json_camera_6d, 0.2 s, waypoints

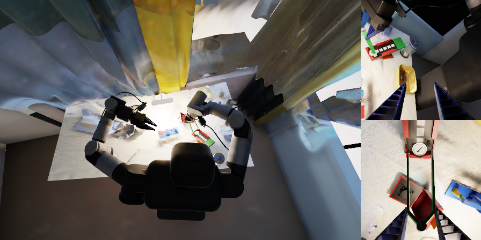R 76 -4 1197, 1 37 93, -74 63 -25, 41. L -157 45 1022, 91 39 13, -7 46 -88, 47. Camera 1297, 1 -30 -95
{"right": {"position": [0.076, -0.004, 1.197], "rotation": [0.677, 0.681, -0.277, -0.736, 0.631, -0.247], "gripper": 0.041}, "left": {"position": [-0.157, 0.045, 1.022], "rotation": [0.409, -0.795, -0.448, -0.069, 0.463, -0.884], "gripper": 0.047}}

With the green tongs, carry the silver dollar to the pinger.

{"right": {"position": [0.079, -0.001, 1.200], "rotation": [0.678, 0.684, -0.270, -0.735, 0.632, -0.245], "gripper": 0.037}, "left": {"position": [-0.157, 0.045, 1.022], "rotation": [0.409, -0.794, -0.449, -0.070, 0.463, -0.884], "gripper": 0.048}}
